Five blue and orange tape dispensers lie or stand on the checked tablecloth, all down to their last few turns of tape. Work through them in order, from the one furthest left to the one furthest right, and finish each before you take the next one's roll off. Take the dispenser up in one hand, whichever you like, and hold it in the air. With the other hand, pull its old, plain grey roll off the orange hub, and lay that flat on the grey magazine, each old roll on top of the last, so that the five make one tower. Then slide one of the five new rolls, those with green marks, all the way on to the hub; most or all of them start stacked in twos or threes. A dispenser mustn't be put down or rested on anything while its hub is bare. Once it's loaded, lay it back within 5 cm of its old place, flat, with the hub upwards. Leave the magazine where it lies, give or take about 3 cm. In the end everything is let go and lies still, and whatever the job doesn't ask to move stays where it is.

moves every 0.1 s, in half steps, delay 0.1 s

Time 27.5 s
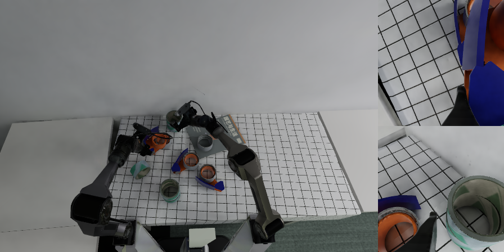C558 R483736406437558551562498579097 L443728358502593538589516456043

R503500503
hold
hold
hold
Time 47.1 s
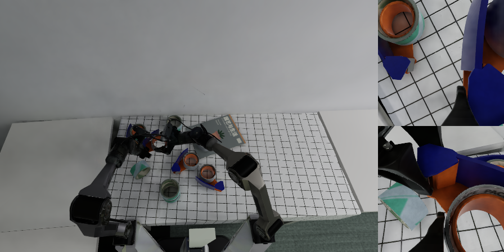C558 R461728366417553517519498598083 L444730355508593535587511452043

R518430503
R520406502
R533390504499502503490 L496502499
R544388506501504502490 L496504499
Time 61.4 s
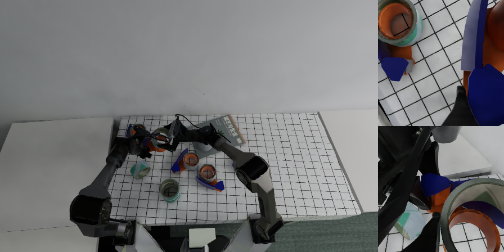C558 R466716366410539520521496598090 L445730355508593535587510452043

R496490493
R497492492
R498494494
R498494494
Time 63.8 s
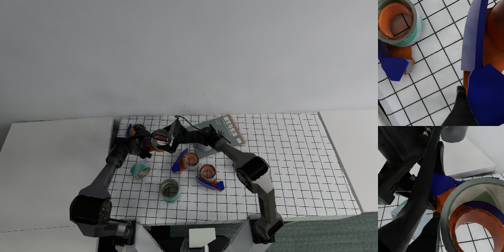C558 R466717364410539519520499598090 L445730355508593535587510452043

R486524509496502493490
R487528511494508487490
R489536510490512482490
R491546509488518477490
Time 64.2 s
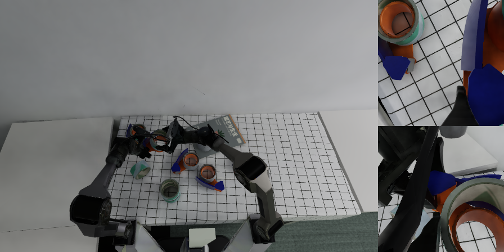C558 R464718365411542519521500598090 L444730355508593535587511452043

R490554508487522473490 L503496501
R490554508489520478490 L503494503
R492548509492516484490 L503494503
R495534510497510491490 L504494505
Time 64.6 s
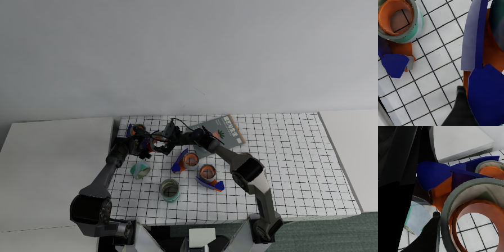C558 R463724365419553524530503595090 L444730355507594534587510452043

R497524509498506494490 L504494505
R499518509 L502494506
R499514509 L501494504
R499514509 L501496504
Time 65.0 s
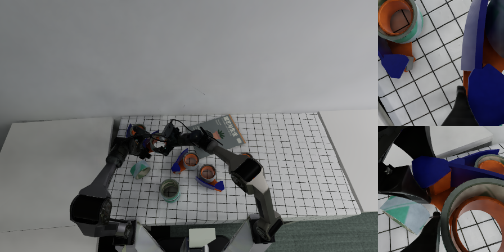C558 R462726365420555525532504595090 L444730355507594534587510452043

R498514507 L501496504
R500512506 L501496504
R499506504
hold
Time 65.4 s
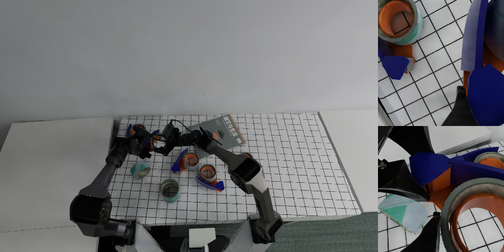C558 R462727365421556525533504594090 L444730355508594534587510452043

hold
hold
hold
R503498501500502500514
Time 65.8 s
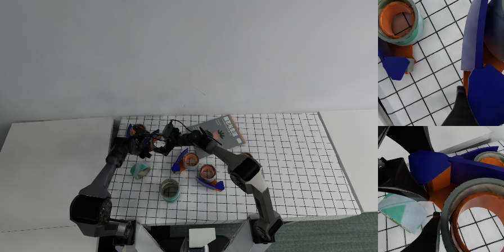C558 R462727366421556525533504594090 L444730355508593535587510452043

R503498503500502500508
R511486501500502500506
R521474499
R534450495
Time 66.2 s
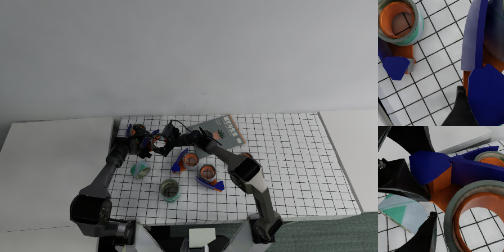C558 R462727365421556525533504594097 L444730355508593535587510452043

R544434487
R563428487503498497500 L499508504
R578430487504496494500 L501518510499498498490
R605452492512488485500 L504548532499492492490
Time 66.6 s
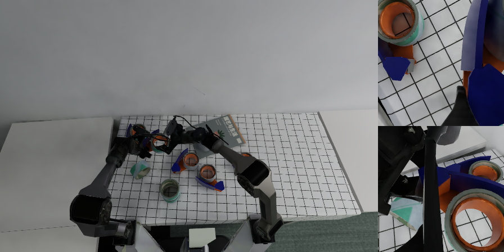C558 R468715364421555527533502594097 L444730356508593535587511452043

R626470498518482479500 L506578549497488486490
R639492500527476472500 L505604559496484482490
R644504501530472469500 L504616562496482482490
R625510501528472472500 L501608546496486489490
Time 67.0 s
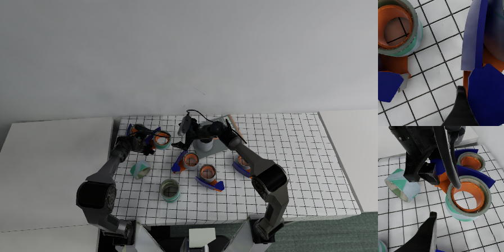C558 R487709365424560526524488596097 L446741364513593536591503458043

R607514498523476475500 L499594530497492492490
R566512495514484485500 L497570511
R535510492506490492500 L496554501
R516508492501494496500 L494536496498500501531
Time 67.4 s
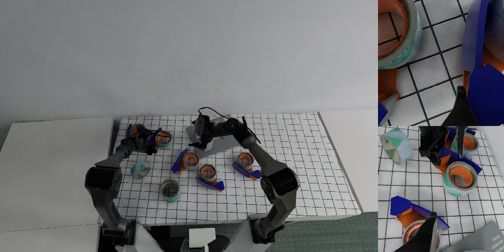C558 R502709366429565526511474596097 L447755370516592536593498463043

R510506492 L494524494498500501531
R511506494 L495518491496500501525
R509504495 L495520485494502502506
R509504495 L496522482492502501500
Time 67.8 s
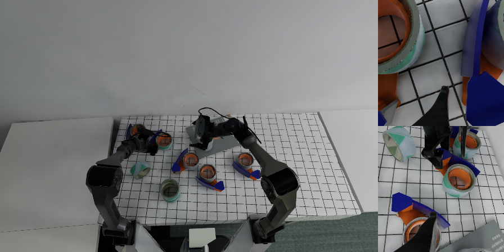C558 R503710365429566525509474596097 L447756371516591539593499464071

R505502496 L496522482492502501500
L496522480492502501500
L496520482492502503500
L498514488494502502500
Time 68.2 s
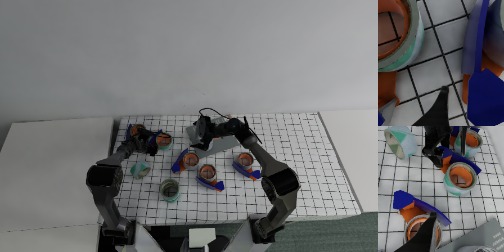C558 R504710365429566524509474596097 L447757371516591538593499464072

L497506492
L498502494
L499502496
hold
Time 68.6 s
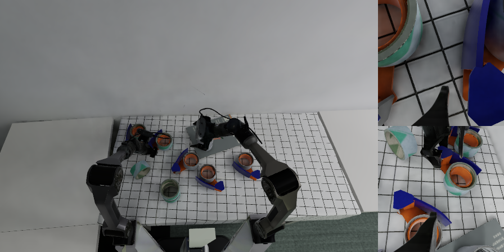C558 R504710365429566524509474596097 L447759369516592536593498464072

hold
hold
hold
hold
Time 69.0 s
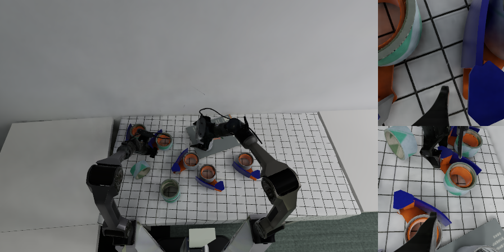C558 R504710365429566524509474596097 L447759369516592536593498463072

L499490498
L498478494
L494452487
L492426482
L499414471
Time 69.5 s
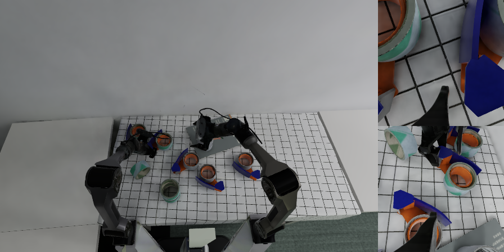C558 R504710365429566524509474596097 L446756367516593534593498462072

L509412465500498500500
L544430448496500499500
L574448431492500501500
L608470418490500501500
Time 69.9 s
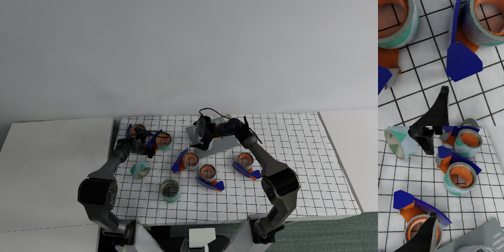C558 R504710365429566524509474596097 L449743360515593533593498463072

L621488407489500504500
L623504406489500504500
L620510410491500505500
L599514423495500504500
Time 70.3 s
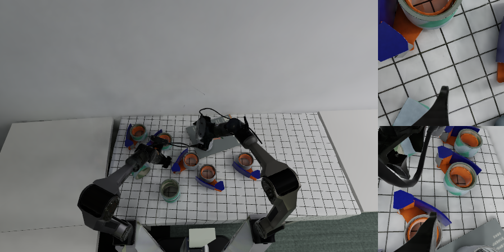C558 R504710365429566524509474596097 L468742346513596526592498461072

L580518435497500503500
L546516461
L521510480
L508504493
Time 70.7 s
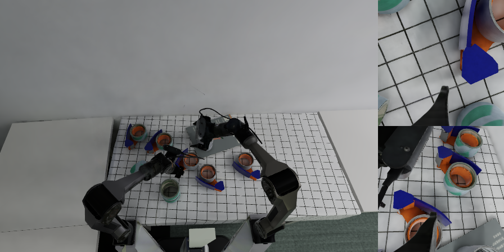C558 R504710365429566524509474596097 L480744336511596524592499461072

L506502498
L505502496
L505502496
L504500499
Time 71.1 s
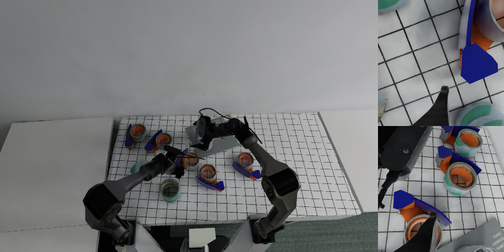C558 R504710365429566524509474596097 L480744336510596524592500462072

hold
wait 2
L507514508
L511530515501498502500
L515550525
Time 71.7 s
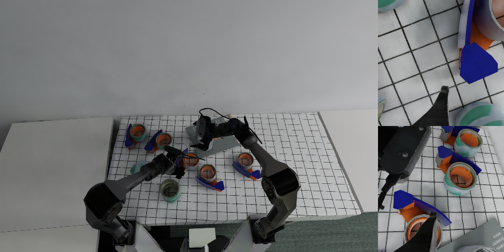C558 R504710365429566524509474596097 L481746336510597524592500461072

L515564531
L515560531
L509554527
L504536520
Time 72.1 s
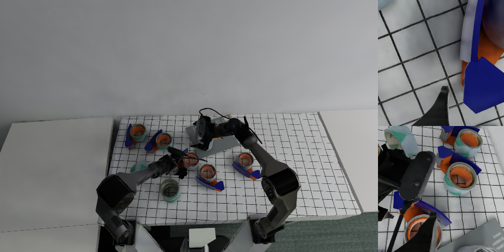C558 R504710365429566524509474596097 L483756339509597523592501461072

L501524515
L497510509
L496504508
L496500506501496497460
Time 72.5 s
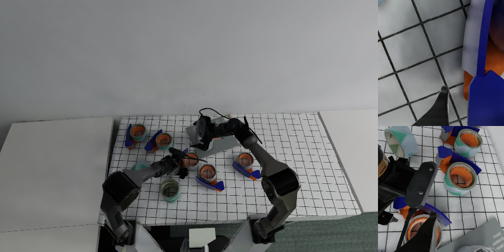C558 R504710365429566524509474596097 L484760340509597524592501461072

L496500506501496497460
L496500506502496499460
L496500506502498499460
L496500506500498500460
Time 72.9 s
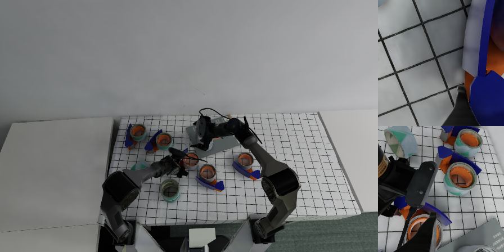C558 R504710365429566524509474596097 L484761341509597524592501462042

L497500503500498500460
R506502494499494498500 L499488503
R510504486497486497500 L500478500
R510508473494478496500 L494450502502500499490
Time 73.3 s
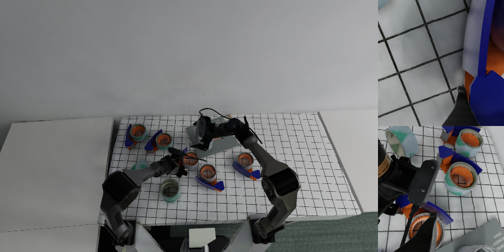C558 R504710365429566524508475596097 L483761341509597525593501462042

R508512466494474494500 L492424507505502496490
R485518463494482494500 L482396515516506491490
R468524460494490496500 L473380522525510485490
R454526465493502498500 L468388519529512486490
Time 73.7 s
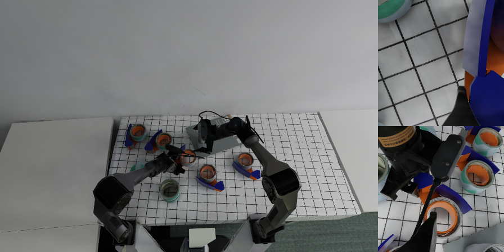C558 R506711359429569513497478598097 L480753342509596526592502462042

R447526467494510502500 L466404513527512487490
R463514485499512503500 L480440504516508492490
R480502498501508502500 L497464503510506492490
R491496505501506502500 L507480502504502494490
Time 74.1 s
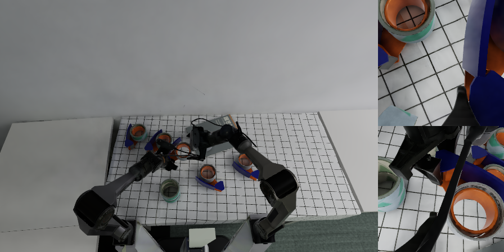C558 R498716352430571511496481598097 L474738344516591538590502456042

R496494506 L509484501504502494490
R496494506 L509484503504500494490
R496496506 L509484503504500494490
R496496506 L508486504504500494490
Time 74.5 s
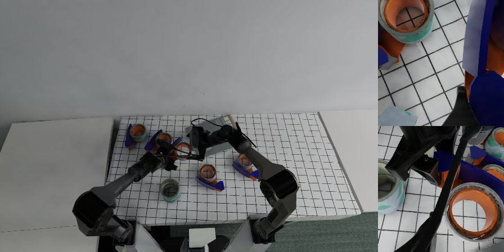C558 R498716352430570512498481598097 L474737344517591538590502456042

R497498503 L508488504
L505492503
L503496501
hold
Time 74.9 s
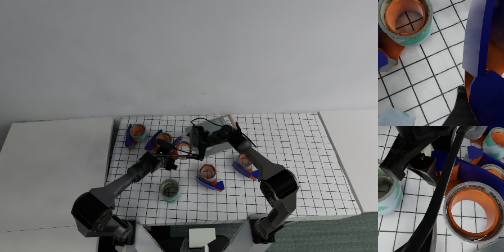C558 R498715353430570513499481598097 L475736344519590540590501456042

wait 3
R492514503501498502500
R485528505501498504500
R477552508
R472578509499498503500
R475584508
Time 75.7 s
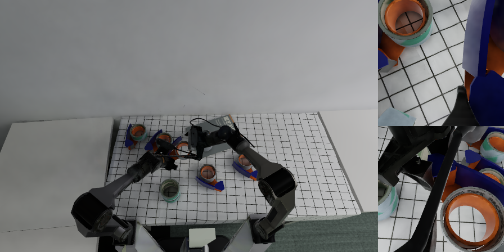C558 R495718354428568514500479598097 L475736345519590540590501456042

R479576507
R487554504
R492538501
R497526497
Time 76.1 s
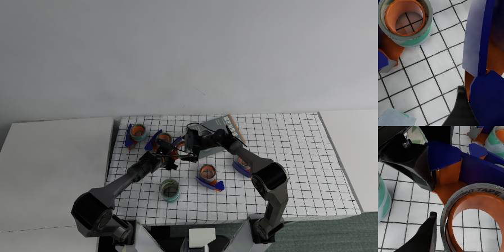C558 R491728356427567514500480598097 L475736345519590540590501456042

R499522496
R501520496
R503518495
R503518495499498496460
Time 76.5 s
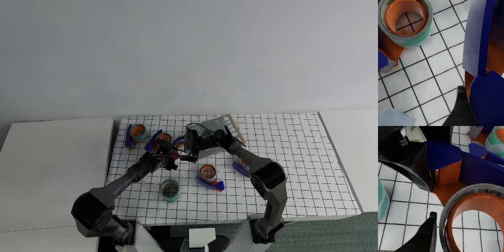C558 R491728356427567514500479598097 L475736345519590540590501456042

R503516495499498496460
R503514497499498498460
R503512497499498498460
R503512497499498498460
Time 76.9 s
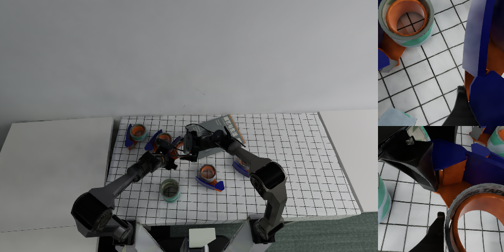C558 R490729355427567513499480598082 L474736345519590540590501456042

R504510499499498498460
R503502497
R503494495
R502474493
R501454489
R497428486
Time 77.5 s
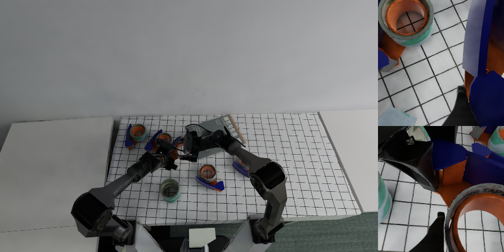C558 R490729355428568513499480598082 L475736345519590540590501456042

R494402483
R506388492499504504490 L496504499
R522388503497508505490 L493504498
R558406535492518509490 L493504498
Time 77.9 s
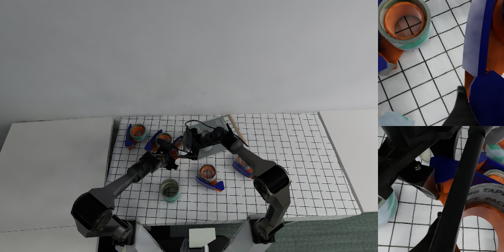C558 R491721354429569513498480598082 L476735345520589541589500455042

R594424568487530513490 L495504497
R613462593484540514490 L495504497
R616492602480544517490 L497504499
R596532597482542516490 L497504499
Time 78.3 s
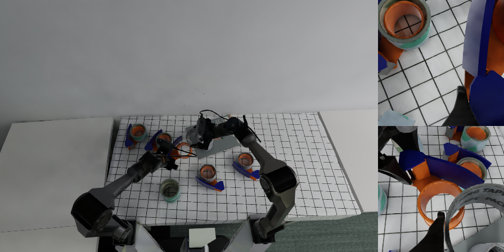C558 R504713364429568518512486598082 L476735345520589540589500455042

R578564590485540513490
R550566561491528509490
R529556543496520506490
R512528523499512504490
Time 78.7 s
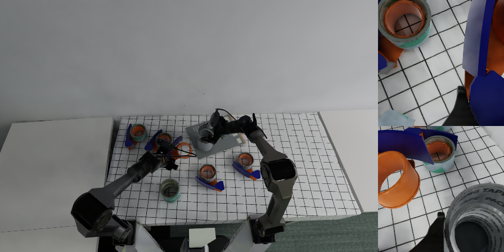C558 R519726378431567527535498594082 L475735345520589540590500455042

R503506514502506506490
R501492508504504505490
R500484506504504505490
R500482506
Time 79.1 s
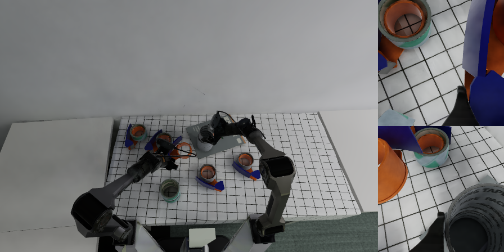C558 R520730380431567529537499593082 L475735345520589540590500456042

R500480506
R500480506
R500480506
R500480506
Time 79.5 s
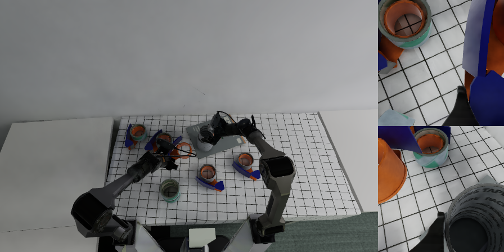C558 R520731380431567529538499593082 L475735345520589540590500456042

R499482504
R499484504
R499486503
R499490503
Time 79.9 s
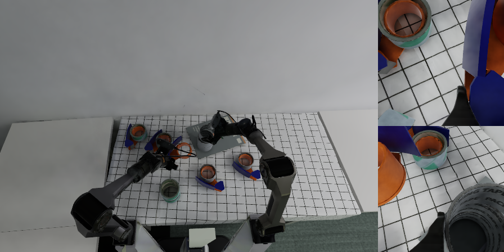C558 R520729380431566530539498592082 L475735345520590540590500456042

R499494503
hold
hold
hold
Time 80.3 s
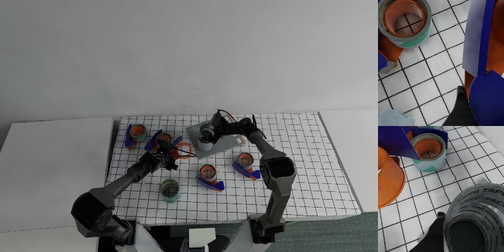C558 R520728381431565531539498592082 L475735345519590540590500456042

hold
R494510500497498499490
R487520500497498497490
R487528498
R491538497494498496490
R495536497496498495490
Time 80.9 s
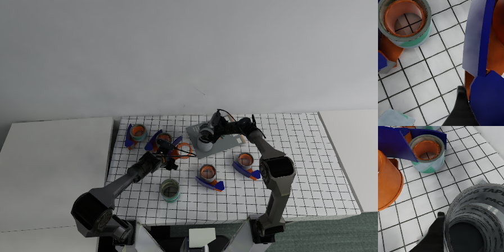C558 R519729382431565531539498592082 L475735345519590540590500456042

R497532497
R497524497
R496522495
R496522495
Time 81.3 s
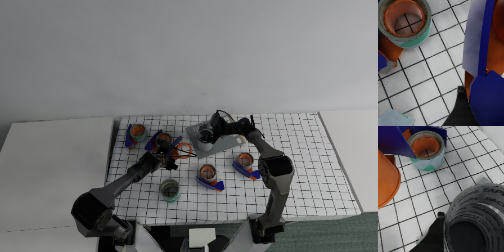C558 R519731382432566531540499592082 L475735345519590540590500456042

R496522495
R496522495497498499516
R496520495497498499516
R498518494497500499513
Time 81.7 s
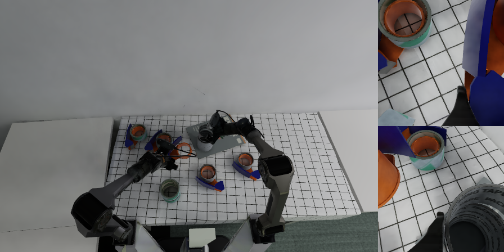C558 R519731382432566530539499592089 L475735345519590540590500456042

R499512496
R499508498
hold
hold
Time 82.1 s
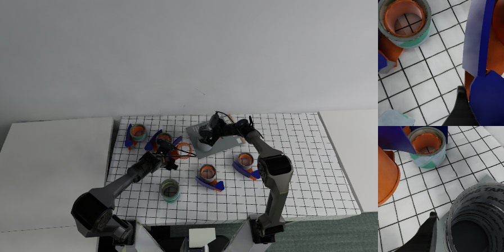C558 R519733381432567530539499592097 L475735345519590540590500456042

R504498499
R506494500
R514476497
R518456492
R529428486
R537406484
R523410463501500496500
